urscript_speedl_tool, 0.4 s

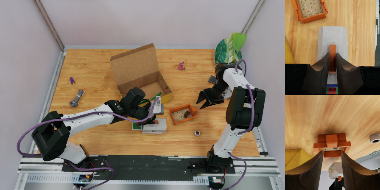R 293 885 449, -22 96 -14, 31 -7 -95, 37. L 43 844 342, 80 60 0, 2 -3 -100, 12. Camera 956, -1 87 50, 100 1 0

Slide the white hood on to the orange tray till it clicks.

speedl(in_tool([0.008, -0.002, 0.014, 0.04, -0.14, -0.01]), a=5) # right
rq_move(148) # right
speedl(in_tool([0.027, -0.017, 0.027, 0.22, 0.02, -0.17]), a=5) # left
rq_move(255) # left
